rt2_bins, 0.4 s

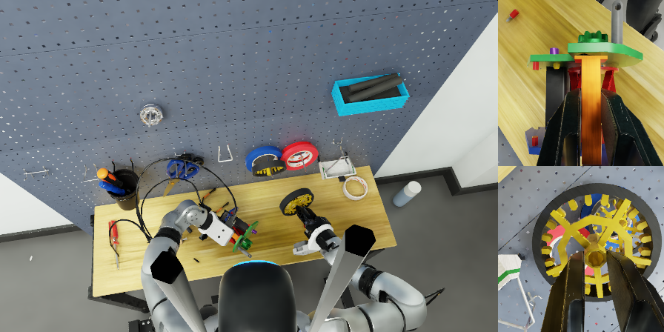R 314 -147 206, 84 42 -35, -9 74 66, 17. L 278 50 114, -13 -62 -78, -75 57 -33, 13. Camera 6 17 1128, 43 -3 -90, -4 -100 1

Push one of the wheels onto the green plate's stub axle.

0 103 146 107 146 131 158 255 134 139 129 133 139 149 255
